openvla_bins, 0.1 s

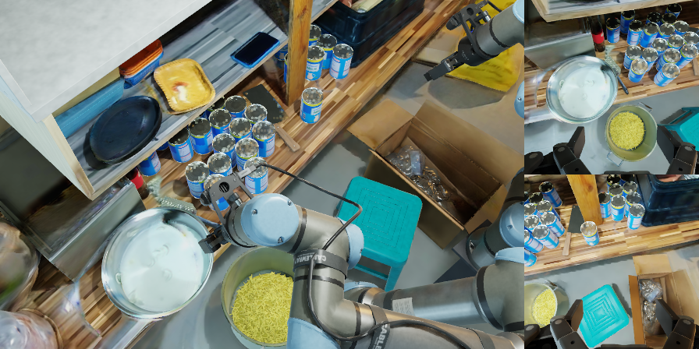R 458 -272 1148, -28 15 95, 80 -51 31, 88. L -71 110 926, -28 13 95, 80 -52 30, 88. Camera 1263, 0 -51 -86

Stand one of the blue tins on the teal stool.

97 130 136 124 130 128 255 128 128 128 128 128 128 255
